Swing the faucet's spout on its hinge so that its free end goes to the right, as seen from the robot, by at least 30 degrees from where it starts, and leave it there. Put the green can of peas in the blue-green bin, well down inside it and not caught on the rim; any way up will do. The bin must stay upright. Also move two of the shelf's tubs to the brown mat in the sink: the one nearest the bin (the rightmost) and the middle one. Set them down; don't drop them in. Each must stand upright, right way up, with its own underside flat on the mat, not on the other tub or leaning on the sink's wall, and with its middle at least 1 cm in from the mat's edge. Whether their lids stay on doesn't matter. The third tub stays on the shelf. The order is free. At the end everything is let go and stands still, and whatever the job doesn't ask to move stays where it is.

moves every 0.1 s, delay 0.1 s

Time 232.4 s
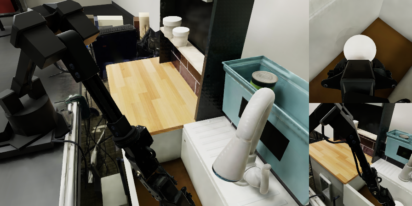C538 R514623293547583471551501586043

R502506502
R502501502
R503499501
R503499501
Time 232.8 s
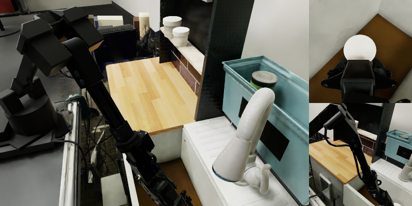C538 R514625293547583470552501585043

R502500502
R502500502
R502500501
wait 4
R500500501500500500514
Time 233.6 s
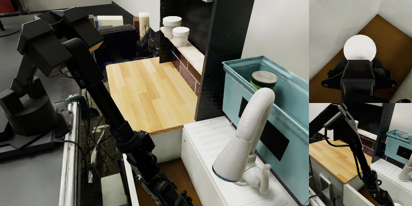C538 R514625293547583470552501585043

R500500501500500500505
hold
hold
hold
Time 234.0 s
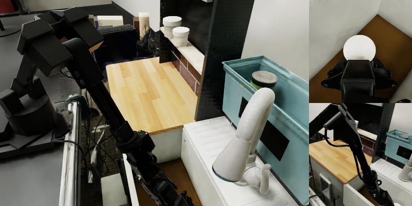C538 R514625293547583470553501585047

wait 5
R493495505503496504500
R485491510505493509500
R485477507503495506500
R488466504
R493452504500498500500
